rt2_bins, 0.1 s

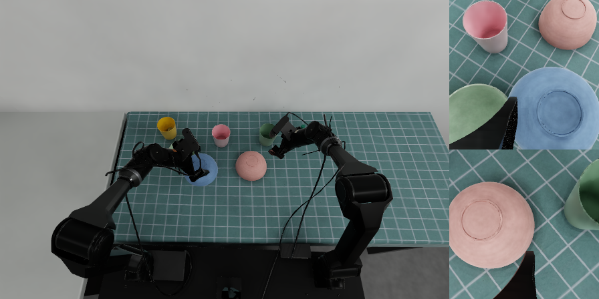R 431 -171 108, 29 38 -88, 79 -61 0, 82. L 318 126 177, 30 -51 -80, -84 -54 3, 100. Camera -36 16 947, 46 2 -89, 3 -100 -1

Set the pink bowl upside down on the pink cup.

0 122 129 124 128 128 133 62 134 119 124 129 133 123 0
